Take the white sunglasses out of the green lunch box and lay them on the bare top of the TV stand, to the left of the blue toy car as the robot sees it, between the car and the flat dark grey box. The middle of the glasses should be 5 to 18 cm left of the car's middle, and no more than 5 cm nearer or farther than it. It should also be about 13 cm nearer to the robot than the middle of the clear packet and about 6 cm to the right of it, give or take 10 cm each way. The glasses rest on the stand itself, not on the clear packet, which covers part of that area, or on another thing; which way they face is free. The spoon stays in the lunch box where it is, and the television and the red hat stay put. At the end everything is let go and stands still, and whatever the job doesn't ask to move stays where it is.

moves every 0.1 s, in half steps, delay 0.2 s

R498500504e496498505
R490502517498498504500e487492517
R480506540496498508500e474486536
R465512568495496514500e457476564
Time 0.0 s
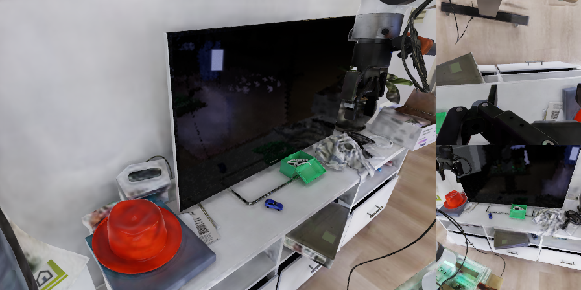C531 R582570393499598479421486440088e646484309

R456518599491494519500e437470593
R452530630491494522500e421468625
R450544658491494524500e408472652
R454564683492494526500e403484676
R462584702495494526500e400498695
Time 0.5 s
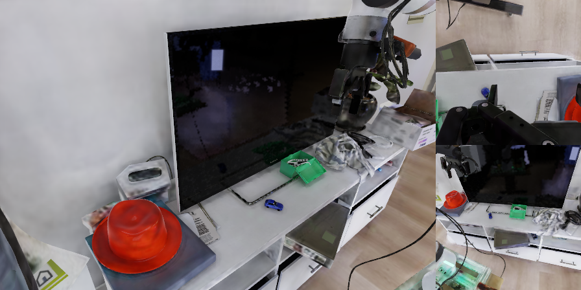C531 R575575410487596477425476439088e637482324

R477606715496494525500e404518707
R493626724499496523500e410538715
R512646725504496519500e420560715
R530662719507498517500e431580710
R546674707509498513500e444598700
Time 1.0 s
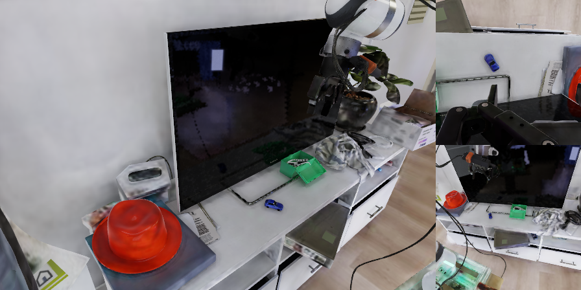C531 R574596446474594478430466437088e624485355

R561678691511498512500e458610685
R570676672513498508500e469618667
R576668650514498505500e480618644
R574654627512496503500e487614621
R564632604511496502500e492602598
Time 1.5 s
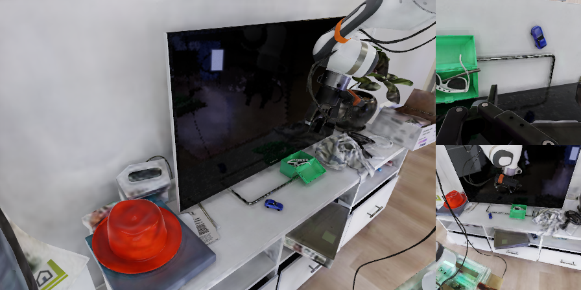C531 R587625472469594483431466436088e617499381

R550602582510496500500e496584575
R532566561508496501500e497560550
R513532545507498502500e499536528
R502508533507498502500
R499496526
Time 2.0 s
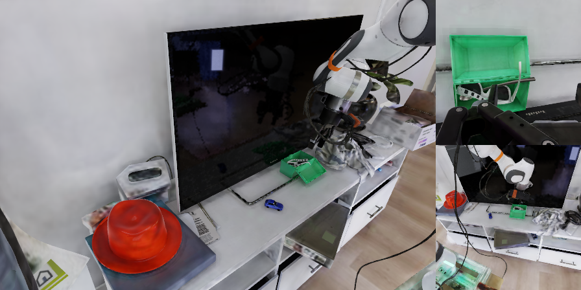C531 R597646484470594486432469434088e616513395

R498492521
R499494516
R501496514
R501498512
R502500509
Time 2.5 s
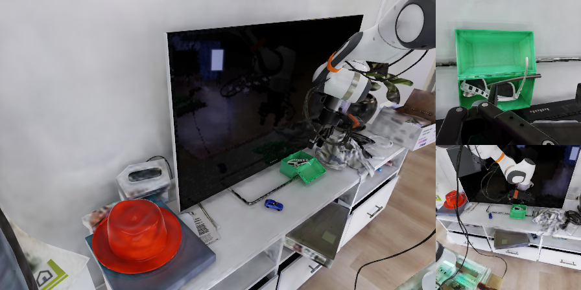C531 R596645486470594488433469433088e616514396

R501502504
hold
hold
hold
hold
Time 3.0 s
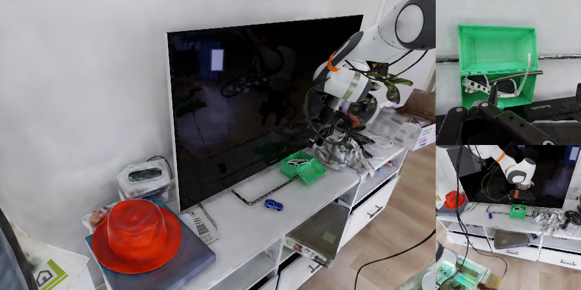C531 R597645487469594488433470432088e616514396

hold
hold
hold
R494526492492496493460
R491550484486494488460
R487564479483492483460
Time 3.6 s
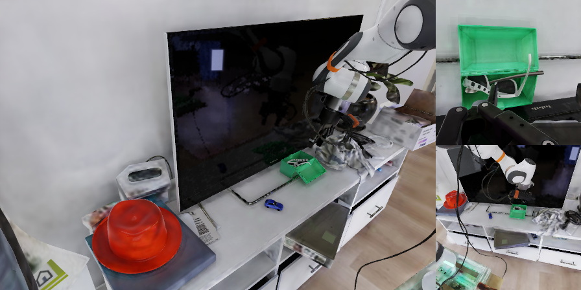C531 R597645487469594488433470432086e615516397

R489566478483494483463
R491558482487496485473
R497544485489498488484
R502532489491500492494
R504522492492500493500
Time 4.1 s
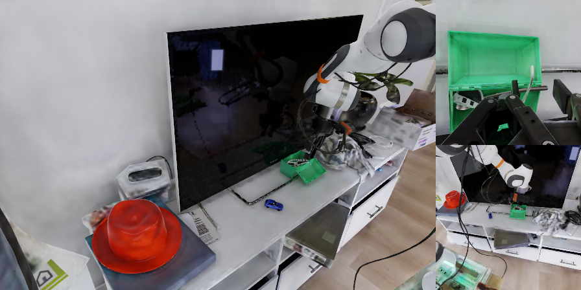C531 R593658484476595481434470431037e612522400

R504516492492502493500
R504514492492502493500
R503516490494500495500
R500516490494500495500
R500514490495500494500
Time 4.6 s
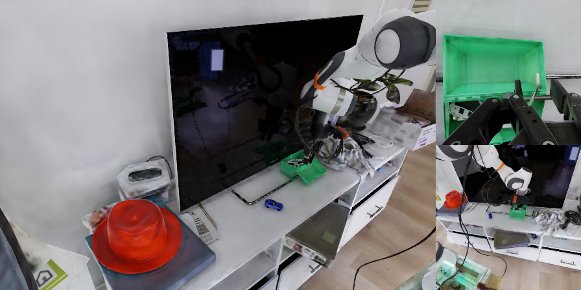C531 R593661483477595480434469431038e611525402

R501508492495500494500
R501502494495502494500
R502498496496502495500
R505498496496502495500
R506498495496502495500
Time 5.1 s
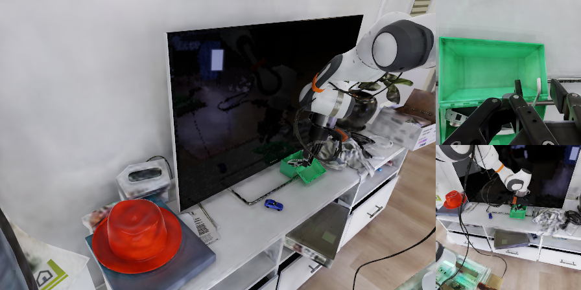C531 R592663483477595479434469431038e610526402

R504498495496502495500
R501498494
R499498496
R499498496
R498498497
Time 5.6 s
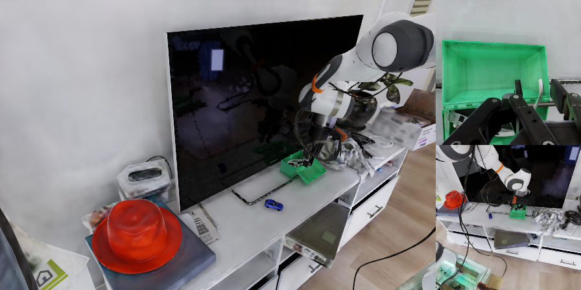C531 R593663482479595479433470432038e610526402

hold
hold
hold
hold
R500498497500500500463
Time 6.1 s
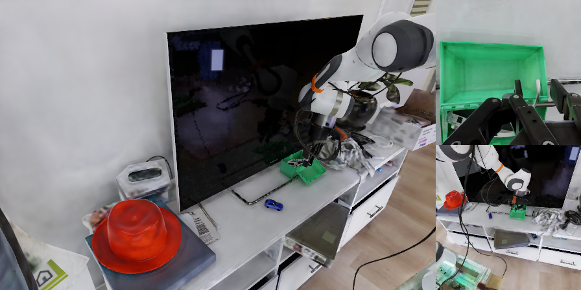C531 R593663482479595478433470432038e610526402

R499498496500500500463
R499498496500500500465
R499498496500500500476
R497494490501500502486
R497492485
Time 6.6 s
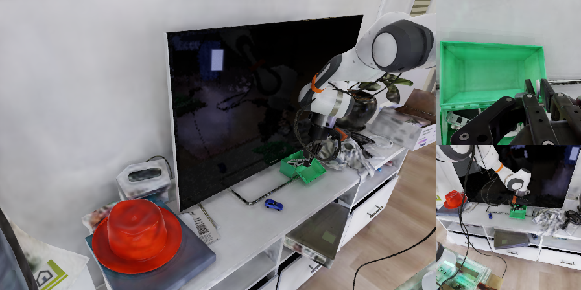C531 R593663482479595478433470432004e610526402

R494486482504500505500
R495480479508500507500
R495468479512500509500
R493456480514500512498
R495442484518498514498
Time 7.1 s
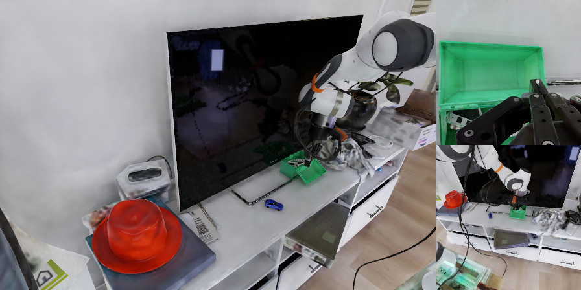C531 R593662481479595479433470432003e610524401

R497430485518498514498
R498418484519500516498
R498410484520500517498
R494404472524488522498
R490404460528476524498
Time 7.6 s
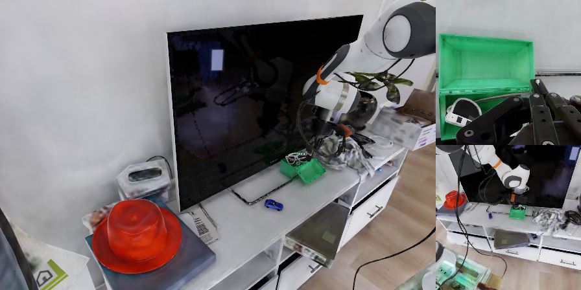C531 R592652481474595485435471430003e612516397

R493428460523480521498
R497452465517486513498
R501476474512494509498
R500490483509496506498
R500496490508498504498
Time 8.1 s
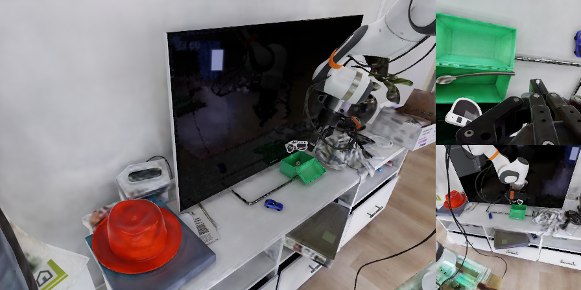C531 R591641477466593490445471422003e616507390

R501496494510500503498
R501492494507500502498
R501490494
R502490496
R500494500
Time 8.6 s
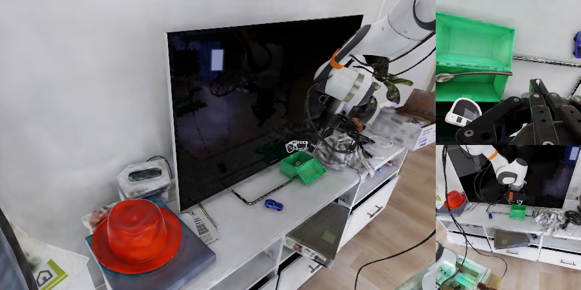C531 R591641476464593493446473420003e617505389

hold
hold
R500506503
R500506503
R500506503
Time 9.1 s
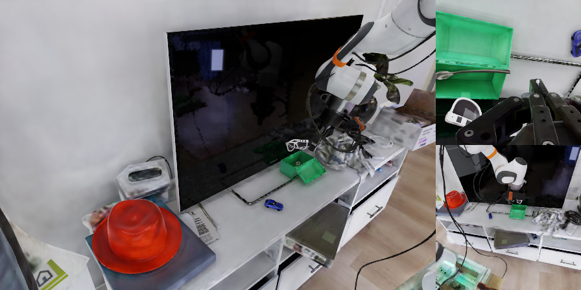C531 R591640475464593494446474420003e617504388

R500506503
R500506503
R500506503
R500506503
R486508478504496502498
R470508453508490504498
R461508430511486504498
R455502412512484506498
R454494404515482507498
R456486400515482507498
R472482421512486503498
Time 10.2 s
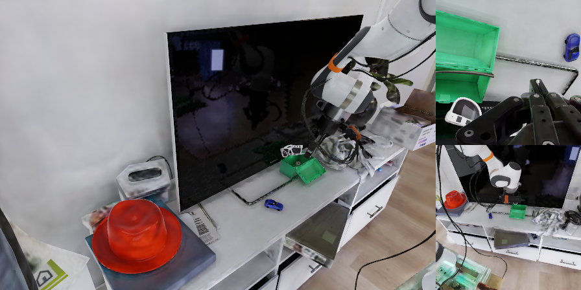C531 R583645466461592496452476415003e617502386

R472484421511486504498
R470488423514484505498
R462494414515484507498
R473494430511486504498
R471496430511486504498
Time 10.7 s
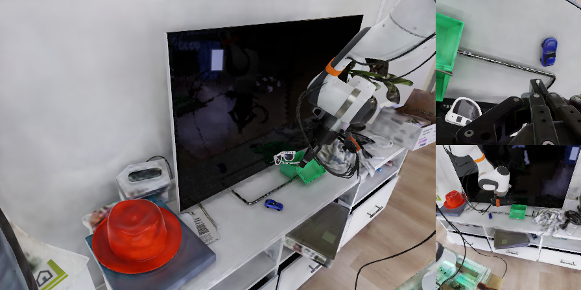C531 R575646453458591499461481410003e616498381

R469498431512486506498
R461502424515484507498
R471500437511486504498
R469504438511486504498
R465506439512486503498
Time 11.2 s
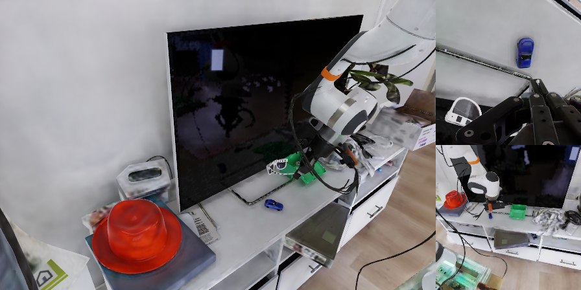C531 R568649439455589501469485406003e614497379

R459512434514486505498
R468510447511488504498
R465518446510488503498
R462526448511486504498
R455536442511486504498
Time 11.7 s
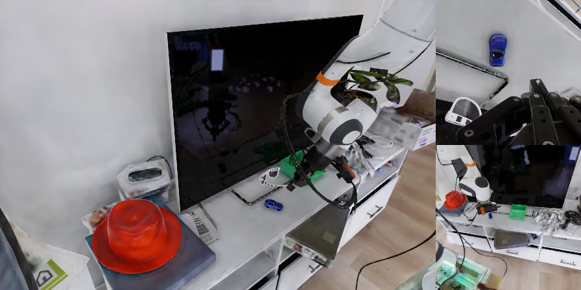C531 R561651428452588503476490403003e612497378

R463532453510488503498
R458536454510488503498
R452538456511486502498
R443540453512486503498e431524494
R453534467510488503498e432520485
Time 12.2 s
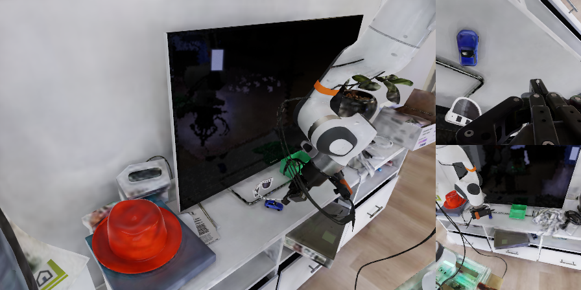C531 R554657416449586504483495402003e607500379

R448544474511488504498
R446550480509490506498
R445554483510492507498
R449552485509492506498e392542448
R458550496508492504498
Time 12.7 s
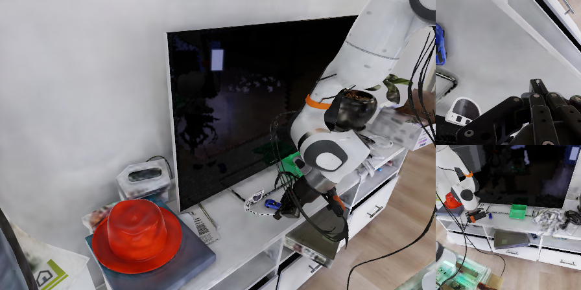C531 R546665407448585505488498401003e594504375

R463546507507494502498
R470540517505498504498e439542478
R475534523505498504498e446538478
R478528521504500505498
R476522515
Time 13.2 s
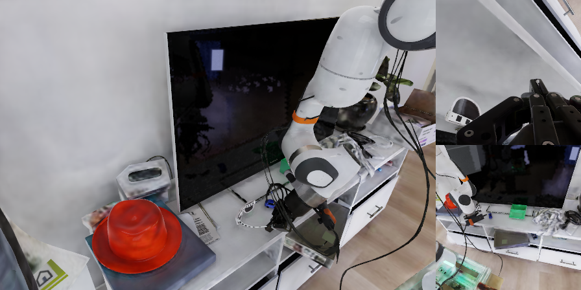C531 R542673404448585505491501400003e581510369

R475520513e455528469
R476518515e452528461
R477518512
R476514508
R479508508
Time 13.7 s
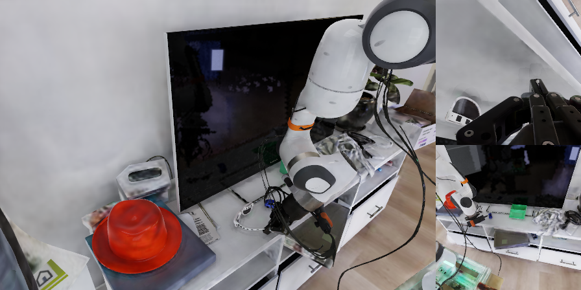C531 R540677405448585506492502400003e575514366

R483502515e477514475
R486500515e482510479
R487498512
R486498508
R488498507
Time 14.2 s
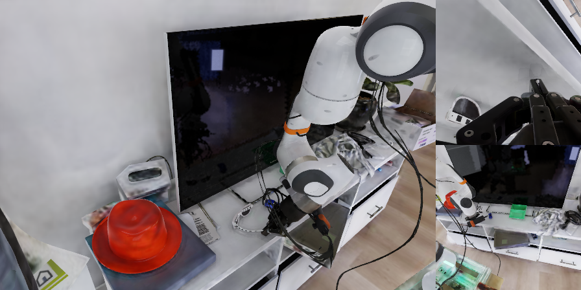C531 R539678405448585506491502400003e571516363

R492498506
R496500505
hold
hold
hold
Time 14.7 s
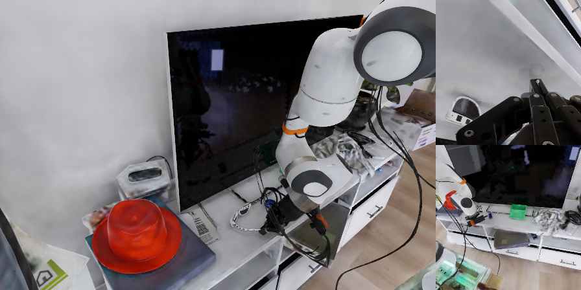C531 R538678406446584506491501400003e570517361

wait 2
R500498497500498500540
R502498499500498500540
R503494498500498500540e486500471
R506490498500498500540e484500462
R518472494502498499540
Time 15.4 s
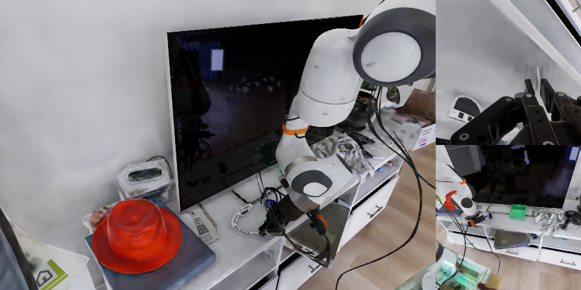C531 R538678407446584506491502400030e569517360

R529456486499498498540
R541426485499500498540
R548396484498500501534e564408463
R549360486500502503524e597378456
R546336481498502504515
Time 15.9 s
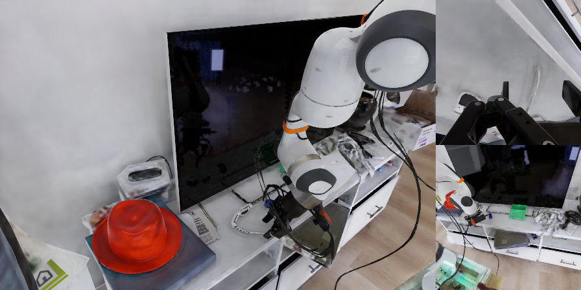C531 R542673407448585506493502400073e571512355

R534336472498502504505
R529344471
R520384473
R517424475
R515460477
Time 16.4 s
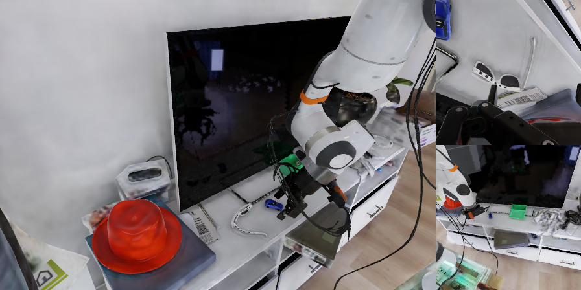C531 R547650408447585506492502400088e585497350

R516482481
R515490487
R510492493
R504490495
R499490498
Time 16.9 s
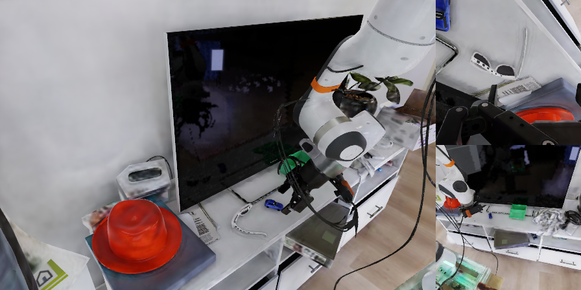C531 R549646405447585506492502400088e593491348

R497494500
hold
hold
hold
hold
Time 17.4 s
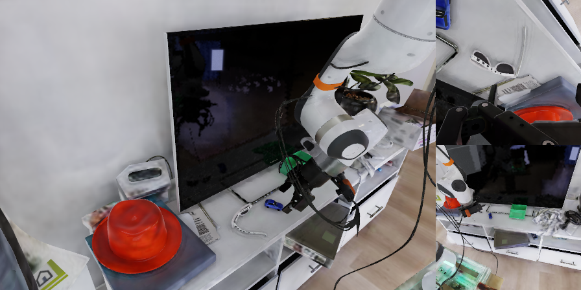C531 R548644405446584506492502400088e595490348

hold
hold
R501504502
R501504502
R502504503
R502504503
R502504503
R502504503
R501504502
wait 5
R498498504
R498498504
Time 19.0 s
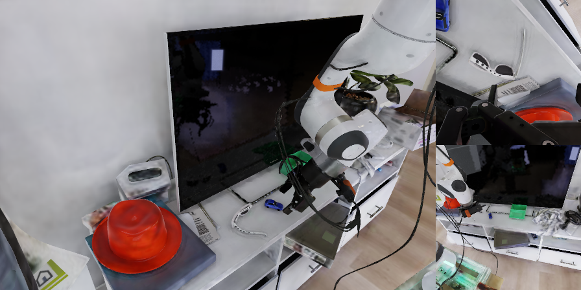C531 R549645404447585506492502400088e594491348

done
